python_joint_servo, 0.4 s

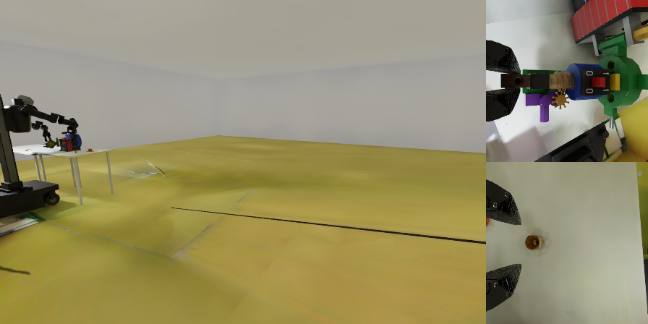R joints -52 -61 60 -76 57 -70 49, 390 -401 100, 0 0 -100, 7 100 0, 55. L joints -42 59 -61 -98 5 7 -69, 382 192 122, -16 -48 -86, -94 33 -1, 18. Camera -1644 -3842 562, 90 38 -21, 39 -92 0
right.servo_j([-0.905, -1.063, 1.053, -1.326, 0.988, -1.218, 0.855])
right.gripper.move(0.055)
left.servo_j([-0.730, 1.036, -1.063, -1.703, 0.094, 0.130, -1.200])
left.gripper.move(0.018)

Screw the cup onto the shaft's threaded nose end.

right.servo_j([-0.893, -1.048, 1.058, -1.302, 1.039, -1.207, 0.812])
left.gripper.move(0.004)
